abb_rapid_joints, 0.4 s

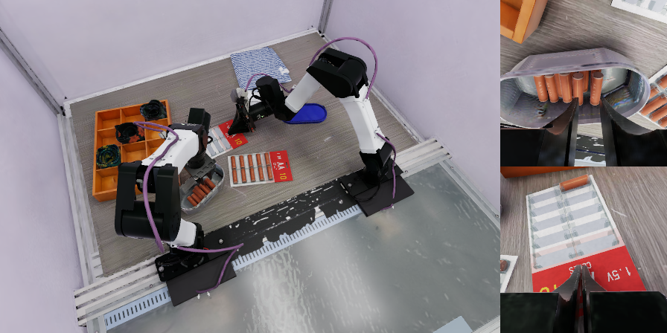R joints 28 127 59 44 -51 -12, 360 39 21, 12 96 -26, 98 -16 -13, 0. L joints -31 77 45 -47 -11 -51, 199 195 62, 25 6 -97, 36 -93 3, 23. Camera -265 248 873, 47 -21 -86, -42 -91 0
T_ROB_R: MoveAbsJ [28.2,127.2,59.0,44.4,-51.3,-12.3], vmax, fine, tool0;
T_ROB_R: g_MoveTo 0.0;
T_ROB_L: MoveAbsJ [-31.4,77.0,45.4,-46.9,-11.1,-50.6], vmax, fine, tool0;
T_ROB_L: g_MoveTo 22.6;

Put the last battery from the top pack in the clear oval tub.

T_ROB_R: MoveAbsJ [28.2,128.8,58.2,40.9,-50.0,-12.2], vmax, fine, tool0;
T_ROB_L: MoveAbsJ [-25.3,74.1,54.7,-45.1,-9.0,-39.1], vmax, fine, tool0;
T_ROB_L: g_MoveTo 22.3;
